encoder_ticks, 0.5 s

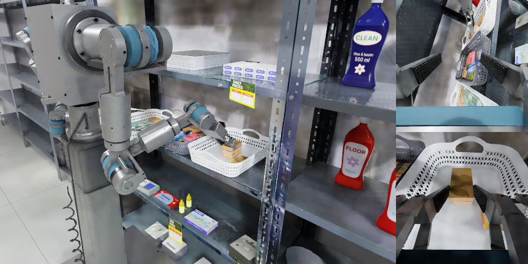R joints 92 -99 -79 -109 9 64 -25, 511 -263 57, 74 12 -66, 16 -99 1, 51. L joints 64 65 36 -115 75 90 -29, 271 41 150, 85 -51 -14, -28 -22 -93, 84. Camera -352 -954 551, 65 67 -37, 72 -69 1
3092,925,1148,806,2153,2777,1769,51,2780,2791,2461,745,2898,3067,1716,84

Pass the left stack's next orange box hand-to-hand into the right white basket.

3092,925,1148,806,2153,2777,1769,80,2780,2791,2461,745,2898,3067,1716,86
